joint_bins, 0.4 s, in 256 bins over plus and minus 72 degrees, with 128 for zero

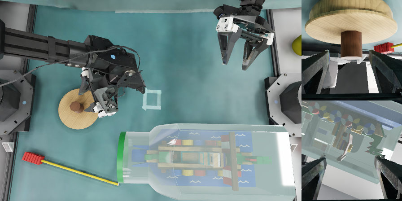R joints -54 10 32 45 99 10, 90 -225 157, -89 23 -40, -7 -92 -39, 60. L joints 7 25 13 -10 95 -12, -2 191 73, -27 66 -70, -93 -38 0, 47. Camera -126 4 667, 21 -1 -98, 1 -100 1

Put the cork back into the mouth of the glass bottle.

128 128 128 128 128 128 234 128 128 128 128 128 128 186
